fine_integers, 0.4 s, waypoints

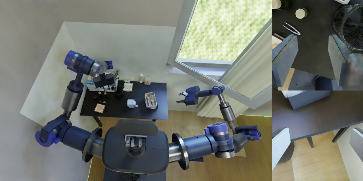R 437 -332 164, 17 63 -76, 96 -26 0, 65. L 480 288 173, 0 -1 -100, 37 -93 1, 33. Camera -174 -6 1301, 50 3 -86, 7 -100 0
43685,-33159,16411,-20704,-15823,-7699,6466,48040,28811,17264,30780,5920,-37,3337

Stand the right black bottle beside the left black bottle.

done
